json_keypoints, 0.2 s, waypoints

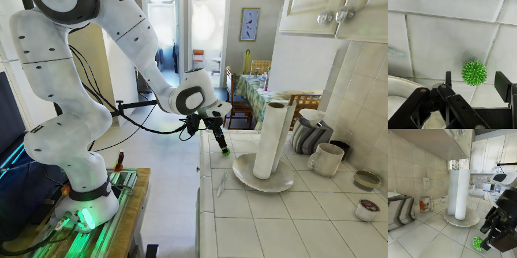R 477 185 45, 38 1 -93, -8 100 -2, 59. Camera 341 -504 490, 1 89 -46, 100 -1 1
{"arm": {"points": [431.4, 183.6, 155.8, 479.6, 146.2, 45.2, 473.6, 224.5, 44.0]}}

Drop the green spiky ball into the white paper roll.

{"arm": {"points": [437.7, 186.2, 145.6, 486.1, 150.5, 34.6, 480.3, 228.5, 34.5]}}
